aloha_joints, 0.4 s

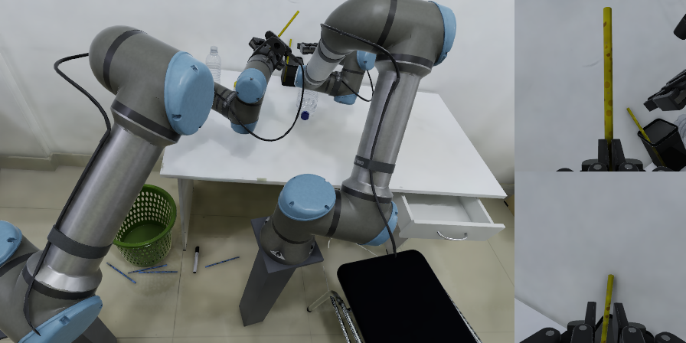R joints -115 -128 -103 23 129 -15, 686 -578 912, 90 28 -34, 28 -96 -6, 17. L joints -138 -139 -81 33 108 24, 552 -393 988, 85 -52 -10, -50 -74 -44, 6. Camera -332 0 1478, 58 -29 -76, -28 -95 15
[-2.411, -2.427, -1.407, 0.571, 1.890, 0.417, 0.07, -2.001, -2.234, -1.800, 0.398, 2.258, -0.266, 0.20]

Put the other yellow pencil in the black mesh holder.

[-2.412, -2.429, -1.399, 0.562, 1.896, 0.410, 0.00, -2.014, -2.208, -1.823, 0.383, 2.282, -0.266, 0.20]
